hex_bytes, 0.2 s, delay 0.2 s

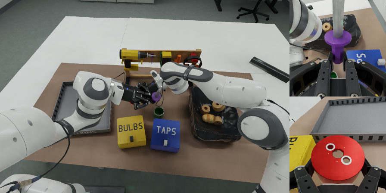R -68 744 516, -83 49 -25, -22 13 97, 78. L 30 590 404, 88 48 4, -5 18 -98, 22. Camera 866, -1 81 58, 100 1 0

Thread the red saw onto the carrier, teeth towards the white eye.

9AC6E3629916857AB1911800800800800800800FFE
